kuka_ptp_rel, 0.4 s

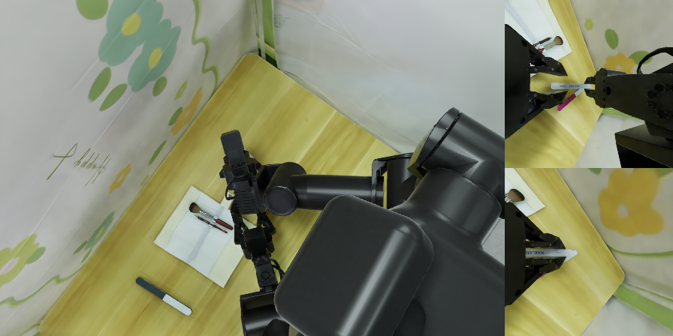R joints 4 -1 33 -82 -53 8 -65, 325 -99 63, 35 -28 -89, -61 -79 1, 18. L joints 23 16 -36 -82 -3 -6 4, 230 -15 78, 66 -50 -56, -60 -80 1, 39. Camera 207 1 1316, 5 -8 -100, -80 -60 1

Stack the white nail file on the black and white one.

R: PTP_REL {A1 -0.26, A2 -0.15, A3 0.25, A4 0.17, A5 -0.64, A6 -0.12, A7 -0.34}
R: GRIP(0.0)
L: PTP_REL {A1 -0.76, A2 0.68, A3 -1.33, A4 0.18, A5 0.86, A6 0.00, A7 0.89}
L: GRIP(40.1)
